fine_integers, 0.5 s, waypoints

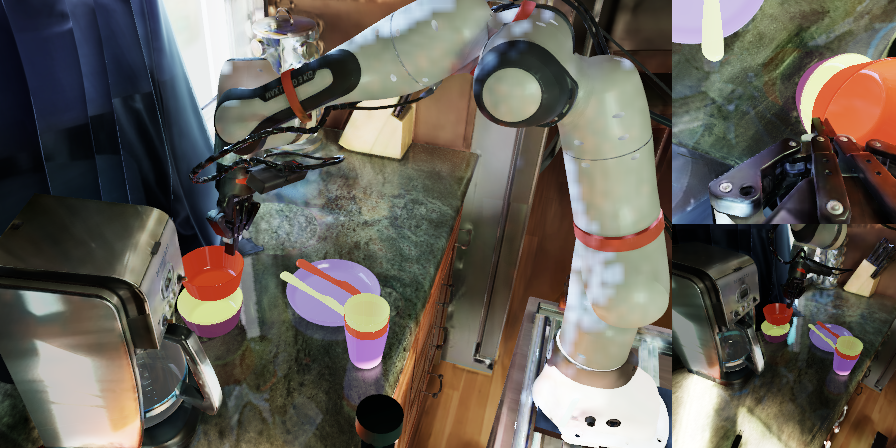R 641 52 129, 2 28 -96, 16 95 28, 2. Camera 125 811 835, 30 -75 -59, -93 -37 0
64143,5179,12916,2470,30985,4444,225

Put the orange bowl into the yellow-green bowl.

65219,6465,12472,2784,30808,3939,0
